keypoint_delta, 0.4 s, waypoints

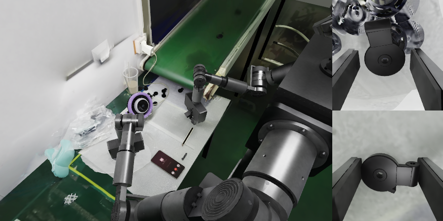R 146 957 710, -1 100 0, -41 -1 91, 40. L -182 932 468, -1 100 1, 95 0 32, 38. Camera 969, 0 77 63, 100 1 0

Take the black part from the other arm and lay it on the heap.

R501469499480499532513500459 L506465499495499498504499500
